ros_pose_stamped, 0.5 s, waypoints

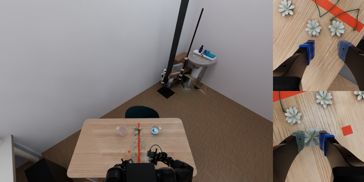R 198 -99 46, 16 48 -86, 95 -32 0, 24. L 133 80 57, 27 -43 -86, -85 -52 -1, 38. Camera -94 13 1249, 69 0 -72, -1 -100 -2
right_pose: {position: {x: 0.1979, y: -0.0988, z: 0.0458}, orientation: {x: -0.783, y: -0.563, z: -0.214, w: 0.153}}
right_gripper: {position: 0.0238}
left_pose: {position: {x: 0.1332, y: 0.0799, z: 0.0571}, orientation: {x: 0.840, y: -0.474, z: 0.233, w: 0.126}}
left_gripper: {position: 0.0384}

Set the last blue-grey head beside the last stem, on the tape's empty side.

right_pose: {position: {x: 0.1435, y: -0.0611, z: 0.0384}, orientation: {x: -0.784, y: -0.566, z: -0.203, w: 0.154}}
right_gripper: {position: 0.0131}
left_pose: {position: {x: 0.1283, y: 0.1314, z: 0.0724}, orientation: {x: 0.842, y: -0.473, z: 0.227, w: 0.123}}
left_gripper: {position: 0.0392}
